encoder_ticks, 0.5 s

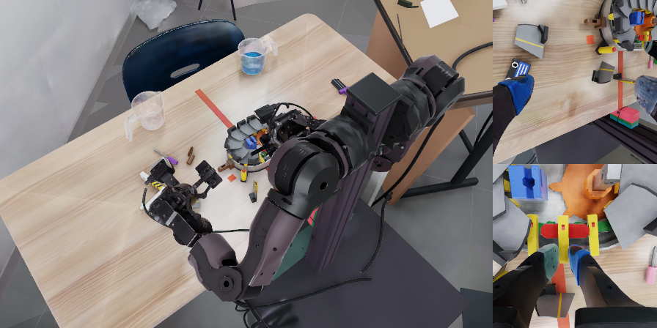R joints 10 -7 -31 85 -6 -40 -67, 266 -10 66, 34 -4 -94, -6 -100 2, 9. L joints 15 -53 -12 96 -85 -13 61, 238 242 156, 41 -52 -75, -8 -84 54, 92. Camera -261 462 1105, 43 -31 -85, -59 -81 0
2157,1967,1690,3020,1985,1596,1284,9,2214,1445,1906,3141,1079,1899,2740,92

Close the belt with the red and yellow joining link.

2154,1965,1694,3009,1996,1594,1303,0,2214,1445,1906,3141,1079,1899,2740,93
